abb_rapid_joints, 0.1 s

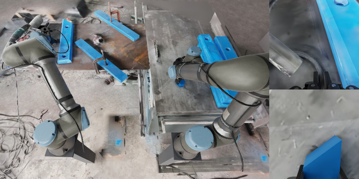R joints -77 -103 -125 -43 90 -27, 472 -400 26, 0 1 -100, 65 -76 0, 51. L joints -57 -148 -71 -12 72 22, 876 674 14, 68 4 -73, 6 -100 0, 12. Camera -188 -46 955, 52 -1 -85, 2 -100 2
T_ROB_R: MoveAbsJ [-77.0,-103.4,-125.2,-42.7,90.3,-27.4], vmax, fine, tool0;
T_ROB_R: g_MoveTo 51.0;
T_ROB_L: MoveAbsJ [-57.4,-148.1,-71.4,-11.9,72.0,22.0], vmax, fine, tool0;
T_ROB_L: g_MoveTo 12.0;

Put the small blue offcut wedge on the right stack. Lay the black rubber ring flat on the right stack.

T_ROB_R: MoveAbsJ [-76.9,-103.6,-124.9,-43.4,90.0,-27.3], vmax, fine, tool0;
T_ROB_R: g_MoveTo 10.9;
T_ROB_L: MoveAbsJ [-57.5,-148.0,-71.5,-12.4,72.3,22.1], vmax, fine, tool0;
T_ROB_L: g_MoveTo 0.0;
